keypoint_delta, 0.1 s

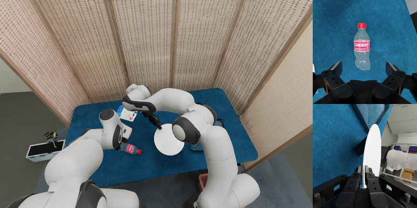R -11 923 529, 55 65 -52, 44 -76 -48, 6. L -241 916 426, 2 100 5, -32 6 -95, 85. Camera 1099, -2 79 62, 100 3 0

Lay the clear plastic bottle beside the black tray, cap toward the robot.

R586485445540495564542503580 L524564520496495488496507488
